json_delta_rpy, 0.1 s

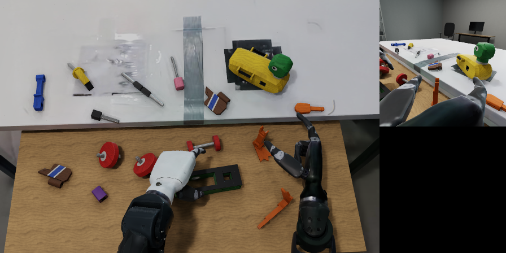R 511 -208 61, 68 73 -8, 73 -68 7, 88, tips 1 83 174, 2 185 182, -13 98 116, -31 103 119, -51 105 116. L 418 -30 14, 15 -66 -74, 97 -4 23, 83, tips 34 71 179, 35 167 183, 37 94 119, 53 96 115, 70 102 111. Camera 126 -17 905, 42 2 -91, 4 -100 0

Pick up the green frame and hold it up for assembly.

{"left": {"position": {"x": 0.4, "y": -1.0, "z": -2.1}, "grip": 0.94}}
